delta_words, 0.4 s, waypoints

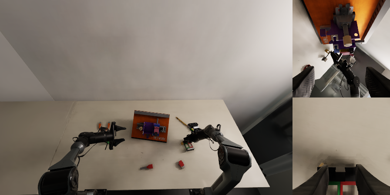R 323 884 397, -33 93 18, 92 27 27, 36. L -127 740 363, 82 44 36, 10 -74 67, 67. Camera 926, 2 74 67, 100 -2 0

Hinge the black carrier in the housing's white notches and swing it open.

R left 2 down 3 near 3 tipnear 1 cw 1 tipleft 1 close 1 L right 0 open 1
